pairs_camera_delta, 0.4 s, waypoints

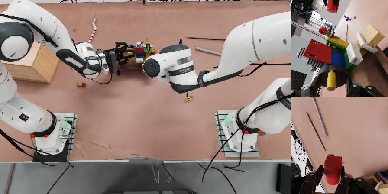R 142 -208 944, 35 -29 89, -56 70 45, 38. L -77 -272 1043, 89 -30 35, 2 79 61, 56. Camera 1027, 0 -37 -93

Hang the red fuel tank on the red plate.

R: position x=-26 y=+14 z=-23 rotation rx=+16.4 ry=+0.1 rz=-24.6 grip=-38 | L: position x=+0 y=+0 z=+0 grip=-40
